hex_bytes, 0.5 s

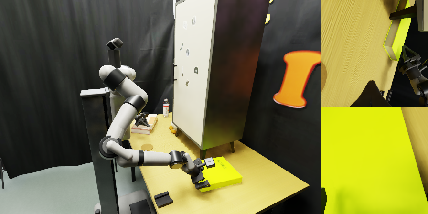R 232 619 637, 69 67 27, 10 29 -95, 90. L -93 532 1050, 78 46 -43, 41 -89 -21, 0. Camera 672, 0 34 94, 100 0 0

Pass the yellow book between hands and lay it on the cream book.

8549D071F8287F97BF71B6E786DA8C8287EC821FFF
